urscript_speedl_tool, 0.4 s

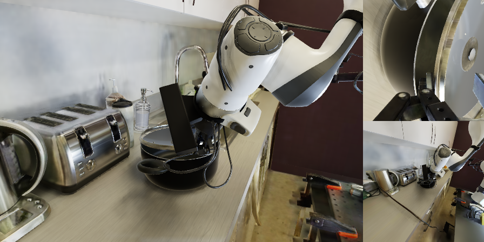R 32 247 552, -21 75 63, -24 -66 71, 46. Camera 396, 0 33 94, 100 0 0

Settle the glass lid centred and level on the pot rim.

speedl(in_tool([0.000, 0.000, 0.000, 0.00, 0.00, 0.00]), a=5)
rq_move(119)
